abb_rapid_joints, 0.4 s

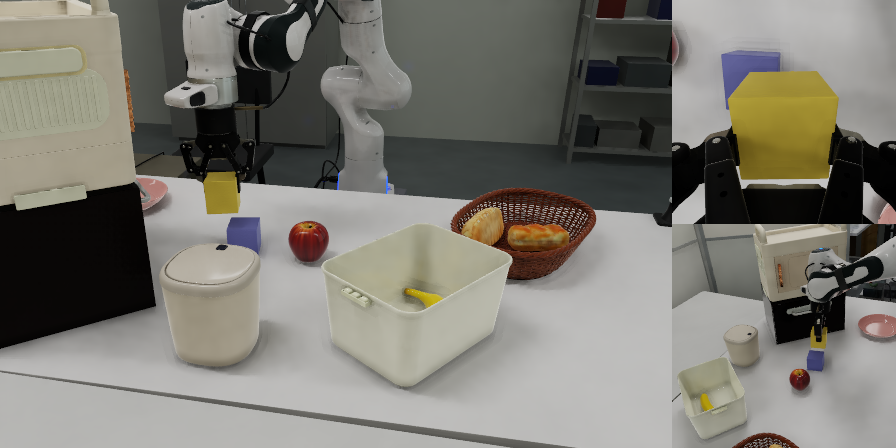R joints -9 14 -6 -104 4 120 -34, 609 -145 129, 3 3 -100, 32 -95 -2, 59. Camera 1601 358 542, -88 -24 -41, -27 96 0
MoveAbsJ [-8.8,13.6,-5.6,-104.4,3.6,119.7,-34.3], vmax, fine, tool0;
g_MoveTo 58.7;

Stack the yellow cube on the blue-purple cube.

MoveAbsJ [-5.5,13.9,-4.7,-106.8,0.7,121.1,-27.5], vmax, fine, tool0;
g_MoveTo 18.0;
